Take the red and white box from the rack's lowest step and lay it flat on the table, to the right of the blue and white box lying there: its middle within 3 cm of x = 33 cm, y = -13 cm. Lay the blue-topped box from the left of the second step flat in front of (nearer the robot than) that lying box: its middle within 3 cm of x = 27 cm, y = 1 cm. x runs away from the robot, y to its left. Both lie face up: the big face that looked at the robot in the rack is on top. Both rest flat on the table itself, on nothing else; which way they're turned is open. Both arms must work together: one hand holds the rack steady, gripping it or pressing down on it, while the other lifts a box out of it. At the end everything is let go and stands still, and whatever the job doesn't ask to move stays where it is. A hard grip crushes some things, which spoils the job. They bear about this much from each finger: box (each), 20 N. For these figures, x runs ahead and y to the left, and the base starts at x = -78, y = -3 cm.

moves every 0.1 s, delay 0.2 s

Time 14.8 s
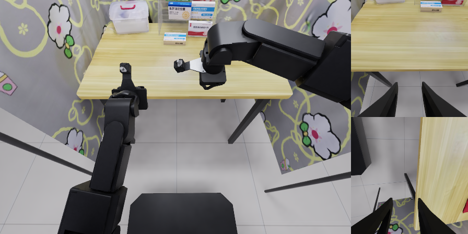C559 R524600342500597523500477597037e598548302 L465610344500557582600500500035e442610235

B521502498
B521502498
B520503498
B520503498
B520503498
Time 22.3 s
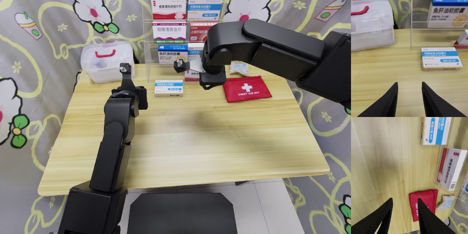C559 R522599341500597523498477597037e596547303 L462609343499557582600500501035e441610234

B521502498
B521502498
B520502497
B520503498
B520503498
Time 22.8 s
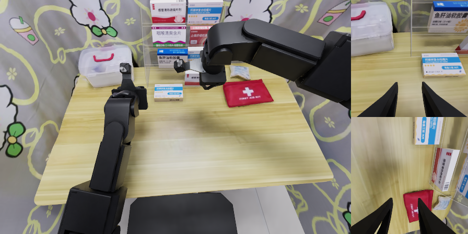C559 R519598345500597523499477597037e592546306 L459608347499557582600500500035e437608238

B520503498
B520503498
B520503498
B520502498
B520502498
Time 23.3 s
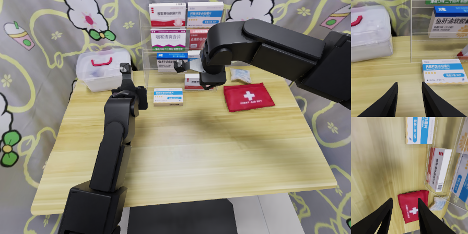C559 R525600342500597523499477597037e598548302 L465610344500557582600500500035e443611235

B521502498
B521502498
B516502498
B511502499
B506501499
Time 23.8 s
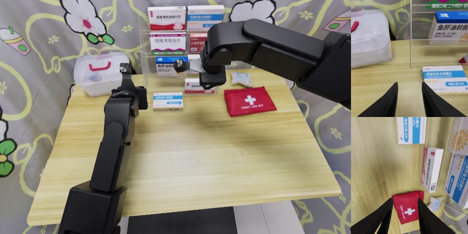C560 R526600341500597523499477597037e599548300 L466610343500557582600500500035e444611233

hold
hold
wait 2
R500501504 L501505506
R500503509 L501510513
R501505516e494482509 L502521521
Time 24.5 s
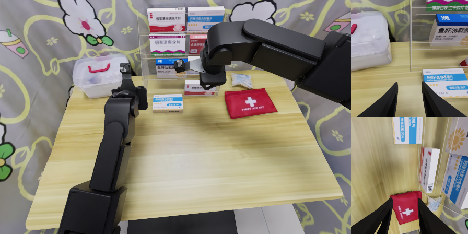C559 R525599340500597523499477597037e597545300 L465609343500556583600501500035e442609235

R500506520e491476512 L503522530
R504499523 L504520529
R501500526 L505522528499500499495
R500506527 L504523529499499499495
R501504523e487485510 L503519521498499499495
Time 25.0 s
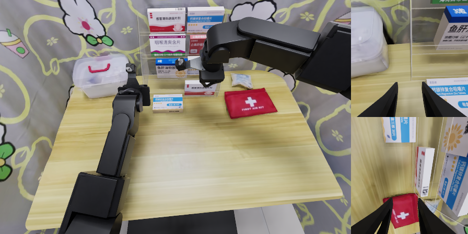C559 R525604348499598522499478598037e594541303 L465619355500556583600502500031e443608242

R503501524e487483509 L503514517499500499495e499495518
R504501525 L502511516499500499495e497495516
R500502521 L501508515
R500504515 L501503511500501501495
R501503513 L501503507500501501495
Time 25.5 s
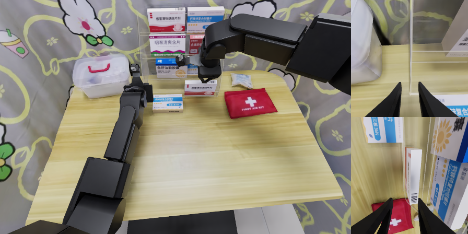C559 R526608356500598522499478598037e589538306 L466625362499557582600500501024e444606247

R501503511 L501503505500501501495
R500503509 L502500506
R499503507 L502498505500501500495
R498503505 L502498504500501500495
R498504505 L502498503500501500495
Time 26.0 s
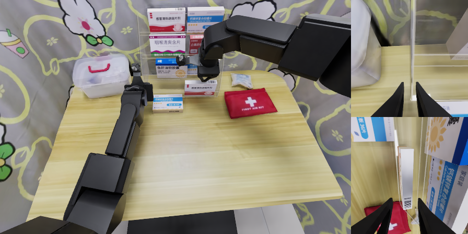C559 R526611360500597523500477597037e586539307 L465627363499557582600500501015e444606249

R498503504 L502498503
R499502502 L502498503500500501495
R499502501 L501497503500500501495
R499502500 L501499501500501500495e494497504
R498501500 Le494498503
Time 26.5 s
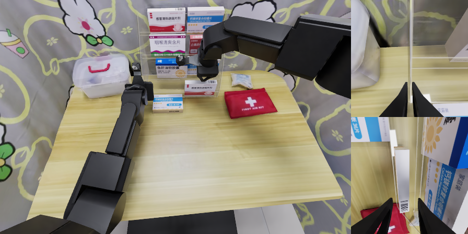C559 R526613362500597523500477597037e584539308 L466626364499557582600500501003e444605250

R498501499
R498501499
R498500499 L500499500500499500507
R498500499
hold
hold
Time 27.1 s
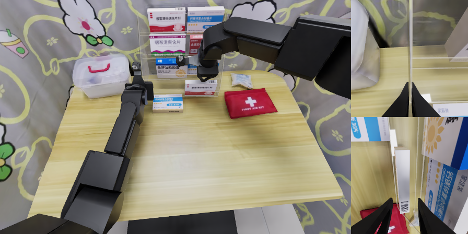C559 R526613362500597523500477597037e584539308 L466626364500557582600500500003e443605251

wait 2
R499500500
R499501500
R499505499
R501509500
R501514500
R502518500
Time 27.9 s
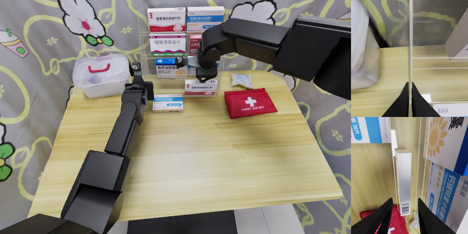C559 R525615361500597523499477597037e583540308 L466626364499557582600500501003e443605251

R502519500
R502520501
R502516502
R502513502
R503508502
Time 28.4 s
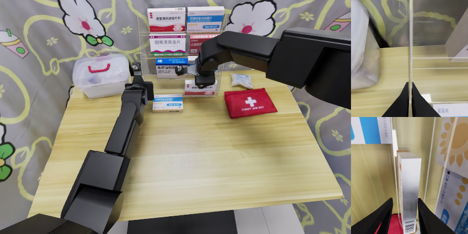C559 R525624361500597523499477597037e581544307 L466626364499557582600500501003e443605251

R503505502
R502502502
hold
hold
hold
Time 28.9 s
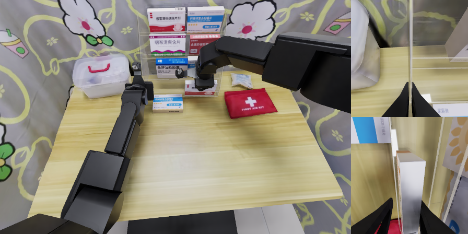C559 R525626361500597523499477597036e579545307 L466626364499557582600500501003e443605251

hold
R501499500500500500495
R500499500500500500495
R500499500500500500495
R500499500500500500495
R501499500500500500495
hold
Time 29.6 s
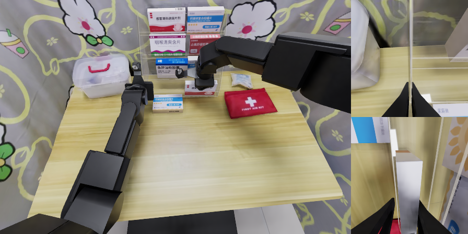C559 R526627362500597523499477597029e579545307 L466626364499557582600500501003e443605251

hold
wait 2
R500499500500500500495
R500499500500500500495
R500499500500500500495
hold
